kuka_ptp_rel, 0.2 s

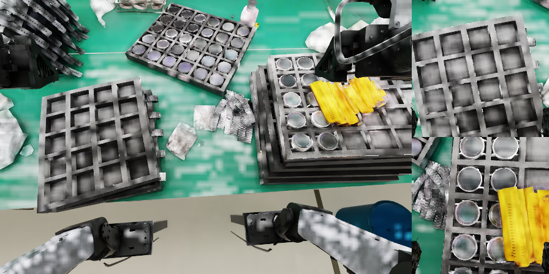R joints -14 76 98 -84 -6 -12, 271 -279 302, 48 0 -88, -2 -100 -1, 94. L joints 12 76 99 -83 6 10, 277 273 306, 49 0 -87, 1 -100 0, 94. Camera 51 -2 547, 38 -6 -92, -7 -100 3

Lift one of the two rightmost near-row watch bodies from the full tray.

R: PTP_REL {A1 2.63, A2 0.95, A3 -0.70, A4 1.59, A5 1.26, A6 2.01}
R: GRIP(89.4)
